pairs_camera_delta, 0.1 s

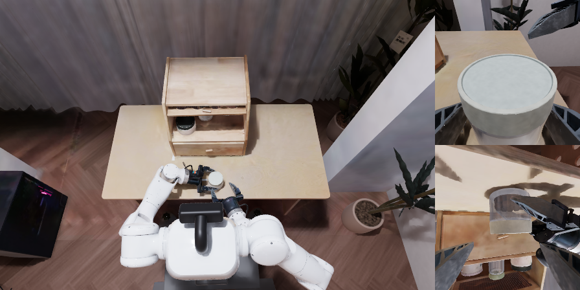R 21 209 1305, -33 -62 71, -94 28 -19, 86. L -10 193 1399, 92 19 33, -2 89 -46, 77. Camera 1350, -1 -46 -89

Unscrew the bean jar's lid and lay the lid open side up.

R: position x=-8 y=-1 z=+3 rotation rx=+0.4 ry=+0.3 rz=-0.7 | L: position x=+0 y=+0 z=+0 rotation rx=+0.1 ry=+0.0 rz=+0.0 grip=-41
